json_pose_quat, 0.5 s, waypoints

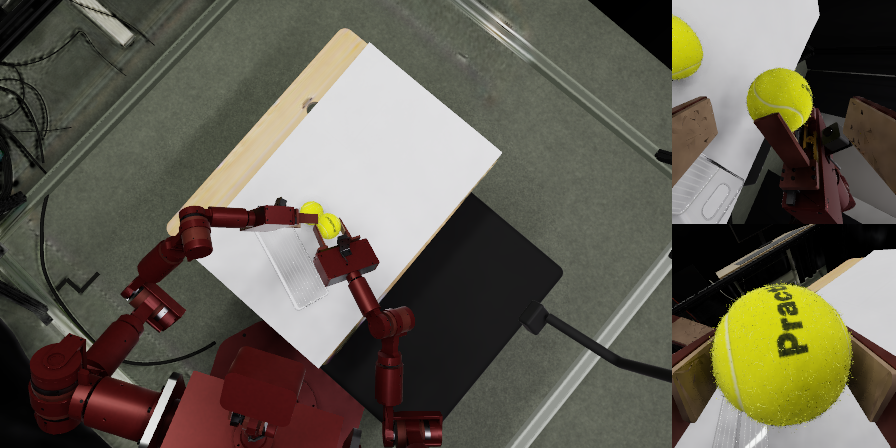R 469 0 148, 69 65 -31, 54 -75 -37, 60. L 464 60 187, 27 -79 -56, 19 -52 83, 74. Camera 334 -60 1535, 11 3 -99, 29 -96 0
{"right": {"position": [0.469, 0.000, 0.148], "rotation": [0.321, -0.796, -0.143, -0.492], "gripper": 0.060}, "left": {"position": [0.464, 0.060, 0.187], "rotation": [0.465, 0.870, 0.149, 0.073], "gripper": 0.074}}

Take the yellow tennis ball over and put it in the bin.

{"right": {"position": [0.473, 0.020, 0.162], "rotation": [0.315, -0.797, -0.145, -0.495], "gripper": 0.020}, "left": {"position": [0.464, 0.058, 0.187], "rotation": [0.467, 0.869, 0.151, 0.071]}}
